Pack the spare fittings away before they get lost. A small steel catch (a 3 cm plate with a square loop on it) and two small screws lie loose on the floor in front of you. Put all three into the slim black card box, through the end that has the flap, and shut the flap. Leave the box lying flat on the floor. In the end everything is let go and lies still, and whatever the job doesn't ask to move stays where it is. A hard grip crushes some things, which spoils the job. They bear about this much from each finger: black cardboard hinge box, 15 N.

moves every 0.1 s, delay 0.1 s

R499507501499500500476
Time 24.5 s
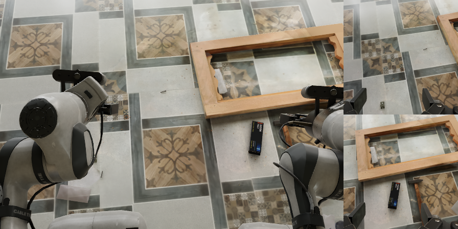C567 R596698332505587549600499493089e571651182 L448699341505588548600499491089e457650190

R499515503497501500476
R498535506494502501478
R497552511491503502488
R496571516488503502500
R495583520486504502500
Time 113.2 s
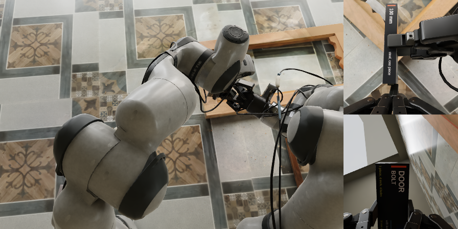C567 R550745385417499556478593469049e589640295 L542741368501600500580499440001e475629280

L499499498
L499499498
L499499498
L499499498
L499499498
L499499498
L499499498
L499499498
L499499498
L499499498
L499499498
L499500498
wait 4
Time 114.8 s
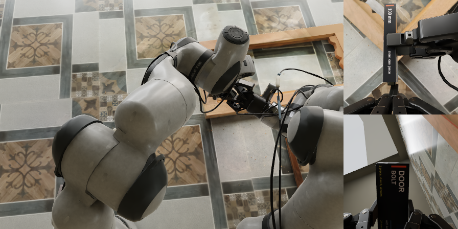C567 R550745384417499556478593469049e589640295 L542740368501600500580499440001e474628280

hold
L499501500499500501514
L499501500499500500505
hold
L498500502500500500495
L498500502
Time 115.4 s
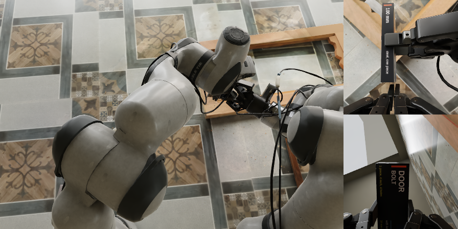C567 R550745384417499556478593469049e589640295 L543741367501600500580500439006e474628279

L498500502
L498500502
L498500502
L498500502
L499500502
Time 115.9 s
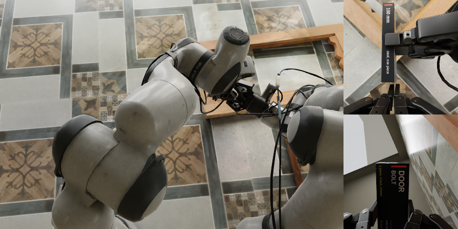C567 R550745384417499556478593469049e589640295 L542741367501600500580500440006e474628279

hold
L496499495
L493498489
L481498475500503500514
L471497463500506500514
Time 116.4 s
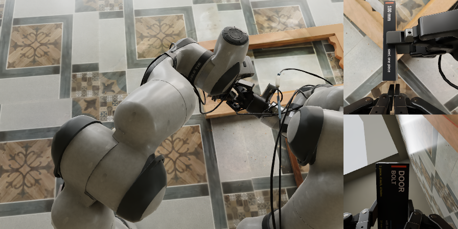C567 R550745384417499556478593469049e589640295 L541741366500600499580500440008e473628278

R500500500498500502500 L457504458500519500511
R500500500495500503500 L447510457501529499500
R500500500492500505500 L436520458501542498500
R500500500491501506500 L428527458501550498500
R500500500490501507500 L425531458501555498500
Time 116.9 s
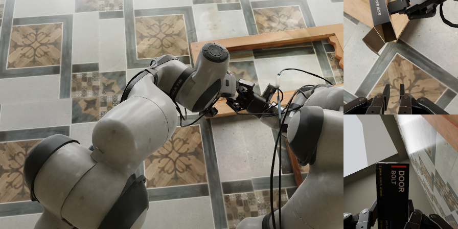C567 R550745384417499556476591466049e589640295 L525745355498600499558500419020e465624268

R500500500489501507500 L425532457501557498500
R500500500488502508500 L426532457501559498500
R500500500488502508500 L426531458501560498500
R499500500488502508500 L427530458502560498500
R499500500489502508500 L428530459502560498500
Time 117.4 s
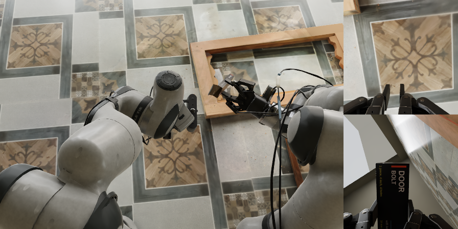C567 R550745384417499556467583454049e589640295 L493760341498600498483498402020e454622257

R499499500489502507500 L429530459502560497500
R499499501490502507500 L430530459501560497500
R499499501493502505500 L431530460501560497500
R499499501495501503500 L432530462501560498500
R498499500497501502500 L433531463501560498500
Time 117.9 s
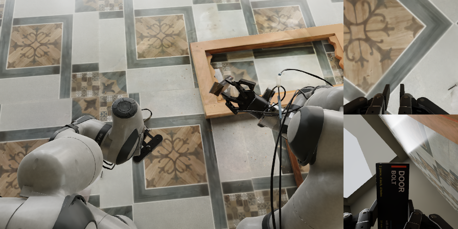C567 R551746384418498557462576447049e589640294 L466772329498600498425497434020e444622251

R498499500498501502500 L433531464501559497500
R498499500 L439530467501557497500e433521481
L440531467501558496500e444519485
L449528471501550497500e455517487
L460523477501541497500e465515488
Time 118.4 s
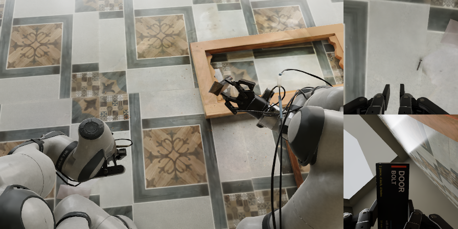C567 R550745384418498557460574446049e589640294 L443782318498600499401497489020e428626247

L478513488501526498500
L491504500501514499500
L496500507501508500500
L496499507501505501500
L494499507501503501500
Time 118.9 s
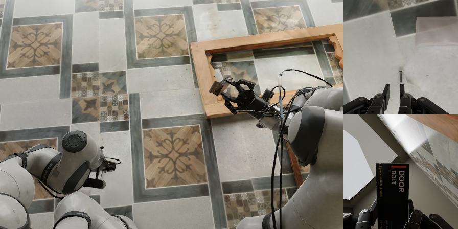C567 R550745385418498558460574446049e589640294 L437786312501600499401501515020e420629244

L493499506
L493499505
L495499504
L498500502
hold
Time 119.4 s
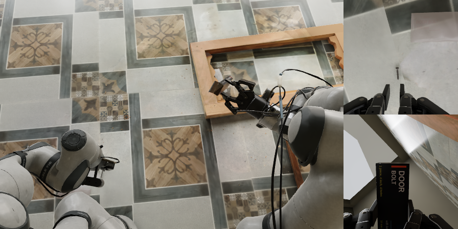C567 R550745385418498558460574446049e589640294 L435786314500600500402500517020e420629245

hold
hold
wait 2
L499504499
L498507498500498500500
L497512498500497500500e492502519
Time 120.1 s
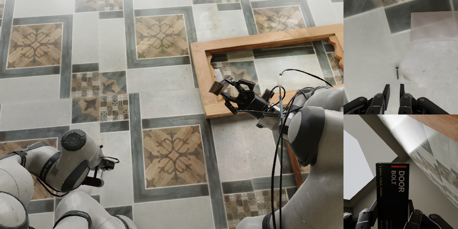C567 R550745384418498558460574446049e589639294 L435787314501600500402501518020e419630246

L495515498500496501500e489504524
L495518500500496502500
L496518502500496502500
L497515504500497502500e481511517
L498510505e482511509
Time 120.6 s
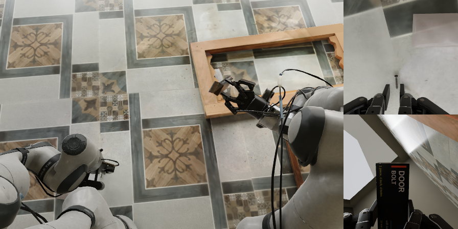C567 R550745384418498558460574446049e589639294 L434793312501600499401501516020e414632252

L499506506
L500505504
L500504503
L501504503
L501503504
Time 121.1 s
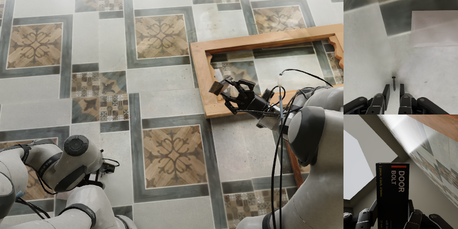C567 R550745384418498558460574446049e589639294 L434795312500600500401500515020e411634255

L501502504
L500501504
L500500503
L500500503
L500500503
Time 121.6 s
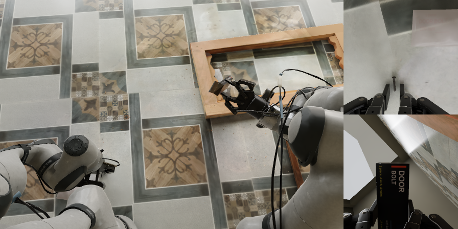C567 R550745384418498558460574446049e589639294 L434796313500600500401500515020e409635255

L500500503
L500500503
L500500502
L500499502
L500499502500500500480
L500499502500500500480
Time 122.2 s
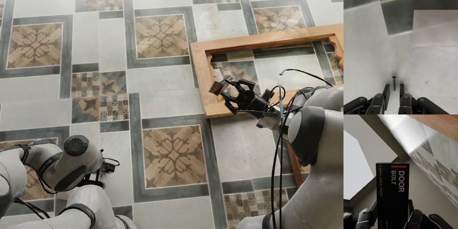C567 R550745384418498558460574446049e589639294 L434795313500600500401500514017e409635255

L501498502500500500483e501499498
L501498501500500500492
L501498501
L501498501
L501498501
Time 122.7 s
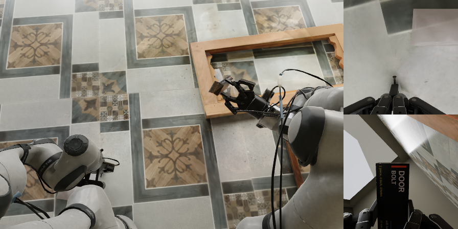C567 R550745385418498558460574446049e589639294 L434795313500600500401500514002e409635255

hold
hold
L500499498
L501500498
L501500498
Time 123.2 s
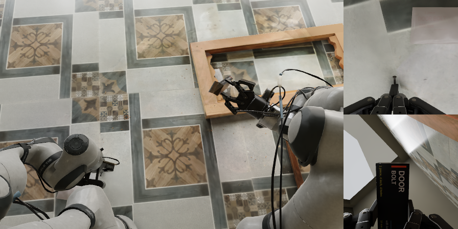C567 R550745384418498558460574446049e589639294 L433795314499600500401499514002e410635254

L502500497
L502500498
L501500498
hold
hold
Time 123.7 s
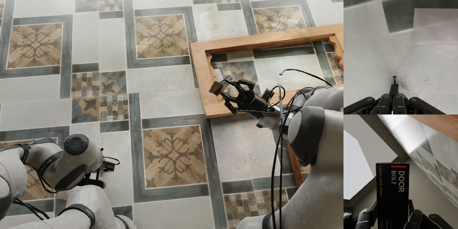C567 R550745384418498558460574446049e589639294 L434795313500600500401500513002e410635254

hold
hold
L500493501
L501486502
L506469506500495501498
